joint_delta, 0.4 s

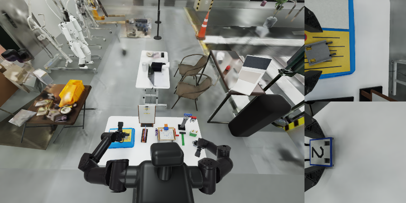R joints -42 -52 87 -58 70 -14 21, 408 -469 12, 34 -14 -93, 37 93 0, 56. L joints -13 55 -27 -97 82 48 32, 452 357 156, 44 0 -90, 0 -100 1, 77. Camera -81 67 1420, 62 -1 -79, 1 -100 2

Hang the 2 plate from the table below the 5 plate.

R490435486393487499543487 L500500500500500500500501
